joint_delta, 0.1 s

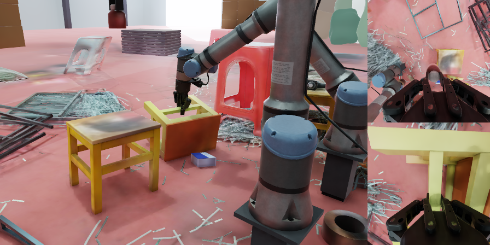R joints -71 -133 -83 -47 85 124, 748 -176 200, 13 -3 -99, -95 28 -14, 29. L joints -61 -91 -65 -113 90 -53, 475 376 684, 0 1 -100, 99 -17 0, 32. Camera -249 900 664, 63 -70 -34, -74 -67 1

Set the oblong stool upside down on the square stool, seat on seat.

R511558447558474447471 L500500500500500500469
